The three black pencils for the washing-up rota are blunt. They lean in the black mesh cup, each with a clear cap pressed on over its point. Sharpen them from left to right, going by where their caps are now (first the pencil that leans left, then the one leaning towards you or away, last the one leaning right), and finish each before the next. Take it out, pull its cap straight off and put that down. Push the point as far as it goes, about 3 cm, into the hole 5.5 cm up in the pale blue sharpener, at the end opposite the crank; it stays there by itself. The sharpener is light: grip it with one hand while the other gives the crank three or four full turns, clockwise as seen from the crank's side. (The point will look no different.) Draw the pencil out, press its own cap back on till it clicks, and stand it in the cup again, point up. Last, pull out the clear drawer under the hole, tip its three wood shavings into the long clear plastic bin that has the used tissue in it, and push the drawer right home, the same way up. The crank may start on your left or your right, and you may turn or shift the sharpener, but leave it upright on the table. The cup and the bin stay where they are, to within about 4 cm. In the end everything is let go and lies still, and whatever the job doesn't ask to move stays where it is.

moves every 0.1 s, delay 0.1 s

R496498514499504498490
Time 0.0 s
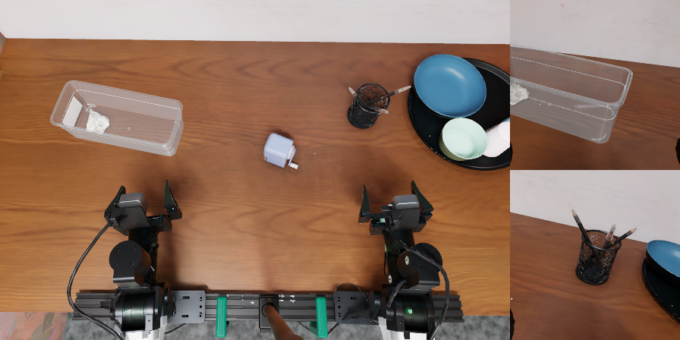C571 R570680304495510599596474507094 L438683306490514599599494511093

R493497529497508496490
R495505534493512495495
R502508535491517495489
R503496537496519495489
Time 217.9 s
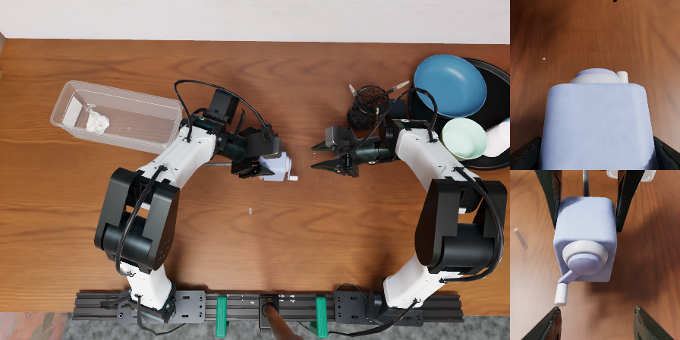C571 R532693324411545502500494600040 L510703324575566495493500400057

R497506490496499500500
R497506490496499500500
R497506490496500500500
R497506490496500500500
R498505490496499500500
R498503492
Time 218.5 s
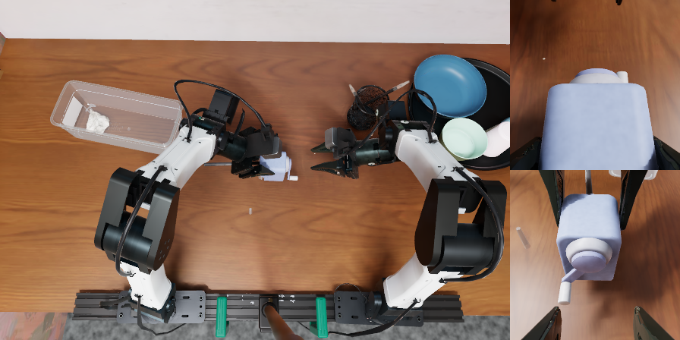C571 R532694323411546502500495600040 L510703324575566495493500400057

R498503493
R498503494
R498503494
R498503495
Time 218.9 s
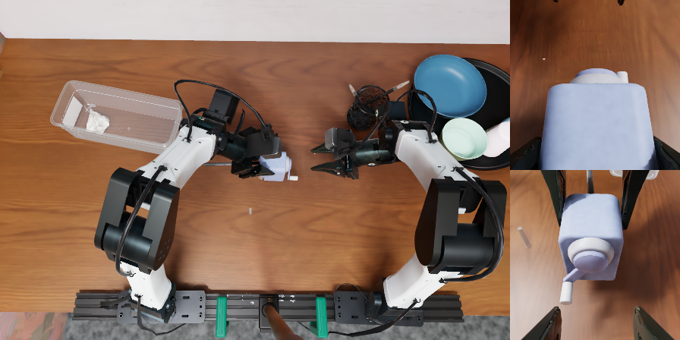C571 R532694323411546501499495600040 L510703324575566495493500400057

R498503495
R498502496
R498502497
R498501497
R498501497
R498501497 L500513500
R498501497 L500525500
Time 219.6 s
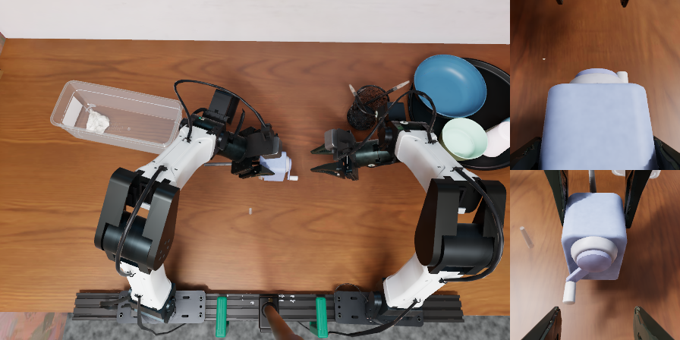C571 R532695322411546501499496600040 L510702324576565496493502400057

R491498499500501496523 L499534497
R485495501502502493523 L497540493495499502490
R481496502501503490534 L497537493495499502490
R483494503500504489524 L497530493495499502490
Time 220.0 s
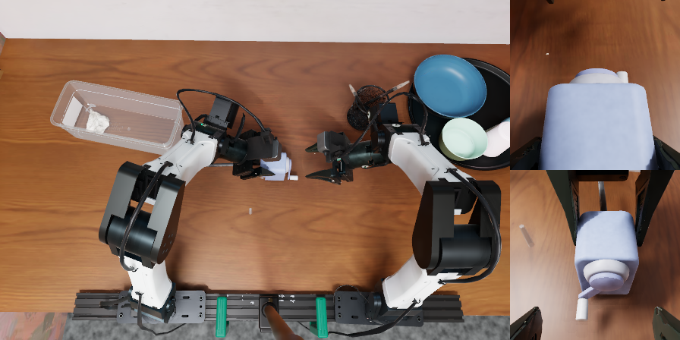C571 R527696321414550500497495600075 L511710325577564497493504400057

R489497503499505491511 L497524494495500502490
R496496503500505494500 L497519494496500502490
R501491503501505497500 L497518494496500503490
R502492504502503499500 L496518494496499504490
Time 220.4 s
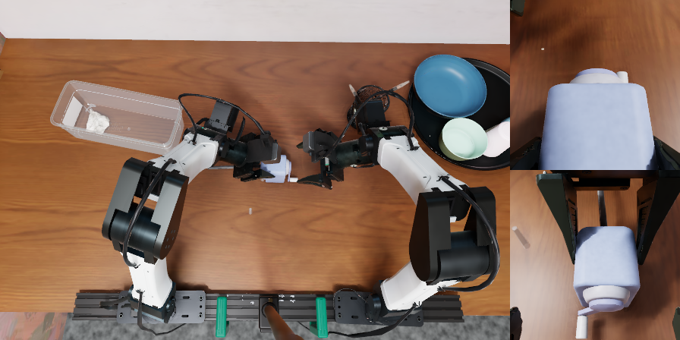C571 R524697321418557500499498600085 L511711325577563497493504400057

R501494503502502499500 L496519495496499504490
R500498503501501500500 L496519494496499504490
R500501503 L496519494496499504490
R500503502500500500500 L496519494496499504490
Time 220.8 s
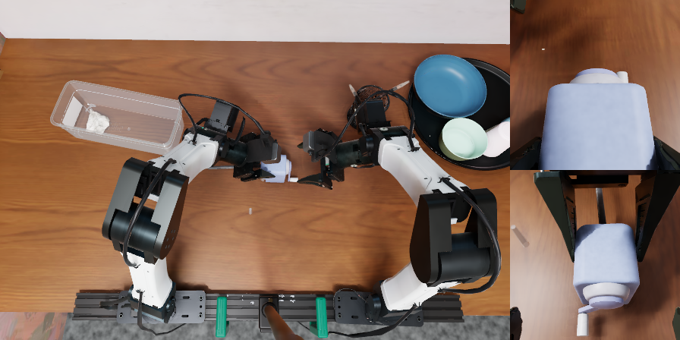C571 R524697322418557501499498600085 L511711325577563497493504400057

R500505502 L496519494496500504490
R500504502 L496519494496500504490
R500502502 L496518494496500504490
R500500502 L496518494496500504490
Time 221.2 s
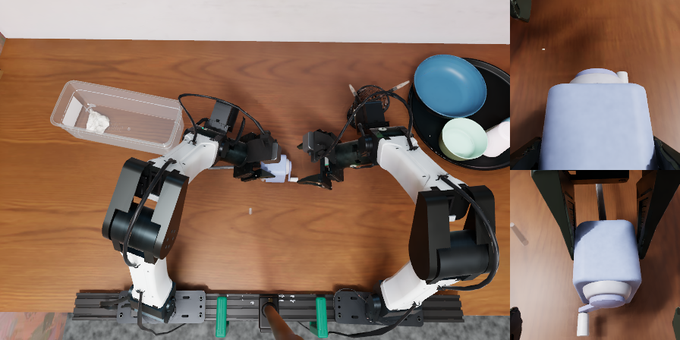C571 R524699321418557500499499600085 L511711325578563497493504400057

R500500502 L496519494496500504490
R500500502 L496518494496500504490
L496518494496500504490
R500499502 L496518494496500504490
L496518494496500504490
L496518494496500504490
L496518495496500504490
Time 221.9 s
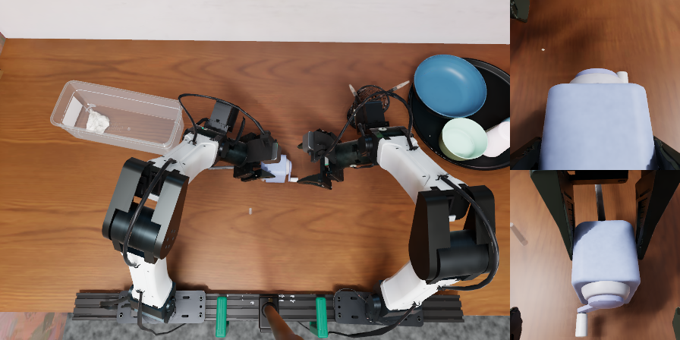C571 R524699322418557500499499600085 L511711325578563497493503400057

L495518495497499504490
L495517496498499505490
L494517496498499506490
L494517496498499505490
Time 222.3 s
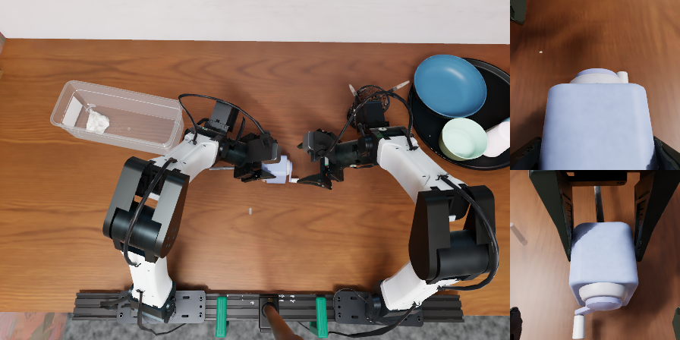C571 R524699322418557500499498600085 L512711324579562496493503400057

L497503501499499505490
L500489505501498504490
L504477510503498503490
L504477512505498502526
L504478512506498500526
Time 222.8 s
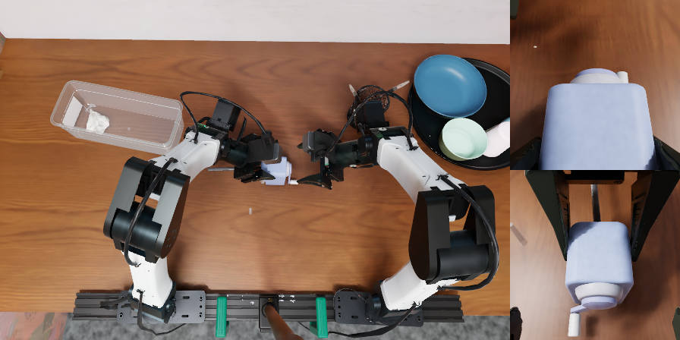C571 R524699322418557501499498600085 L511711324576565494493499400060

L504479511506498498521
L503480510506499499500
L503480510506499499500
L503480510506499499500
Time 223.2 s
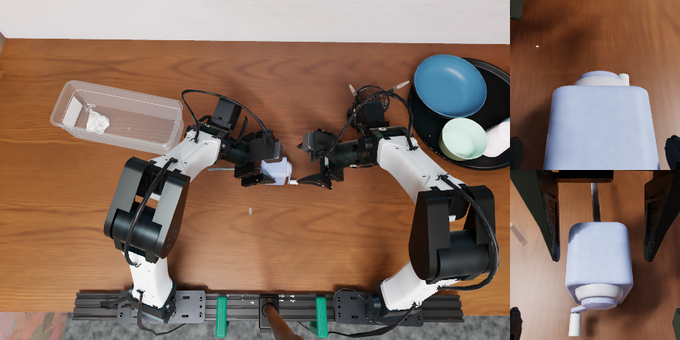C571 R524699322418557501499498600085 L511711324576565495493499400081

L503480510506499499500
L503480510506499499500
R491506502499501502500 L492490507503499498500
R482512504498501504500 L481501504501499497500
R477517498494501505500 L476508501499500497500
R477521492491501503500 L472510500499500497490
R480519492492502501500 L475508499500501497490
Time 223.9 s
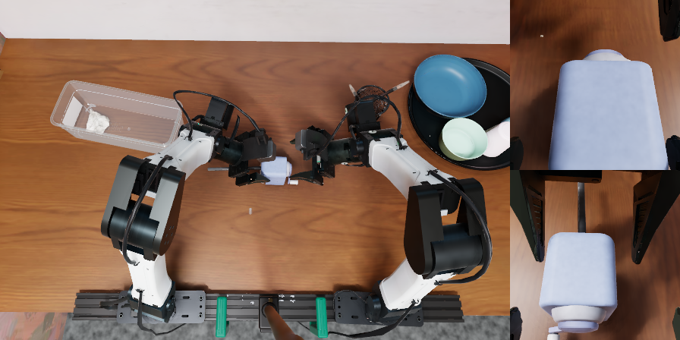C571 R518702325416555503499494600085 L506714325576564494494497400077

R484516493493502500500 L480502500501501496495
R487515493493502499500 L485498502502501496474
R489515494494502499500 L490498501502501497474
R491514494495502499500 L492498500502501498488
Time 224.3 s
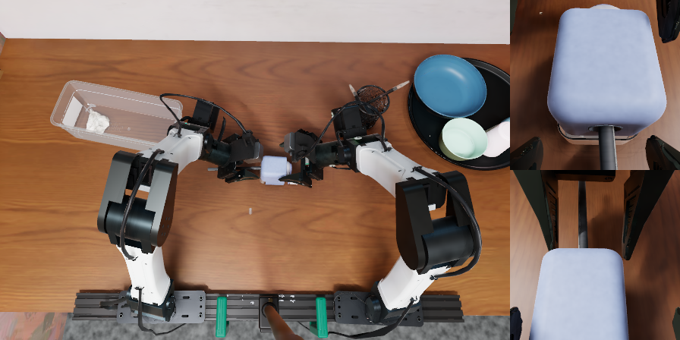C571 R512705325416554502500495600085 L501715325578563494494499400047

R492513494495502499500 L493498500
R494512494495502499500 L493498501
R495511494495501499500 L493498501
R497509493495501498500 L494497501
